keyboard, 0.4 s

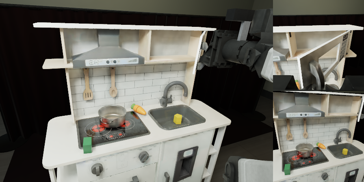R 234 115 551, -28 4 96, 96 2 28, 28. Camera 424, 2 39 92, 100 -4 0

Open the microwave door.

> a50 f3 s29 i1 e10 l1 x1
